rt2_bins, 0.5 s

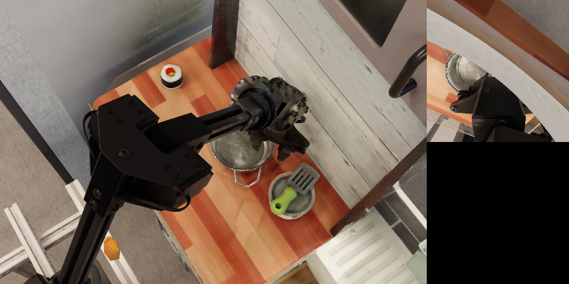R 345 83 56, -1 0 -100, 57 -82 0, 29. Camera 115 -129 848, 19 31 -93, 85 -52 0

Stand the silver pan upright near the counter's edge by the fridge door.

0 128 124 117 128 128 128 117
